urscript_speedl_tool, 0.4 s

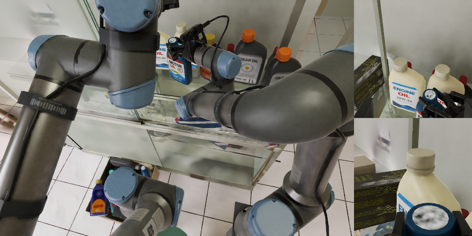R -72 536 721, -62 22 75, 76 -6 65, 42. L -98 280 529, -8 50 86, 100 0 9, 77. Camera 1102, -9 83 55, 99 10 0

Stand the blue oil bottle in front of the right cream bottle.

speedl(in_tool([-0.006, 0.000, 0.001, 0.00, 0.00, 0.00]), a=5) # right
rq_move(250) # right
speedl(in_tool([0.000, 0.000, 0.000, 0.00, 0.00, 0.00]), a=5) # left
rq_move(33) # left
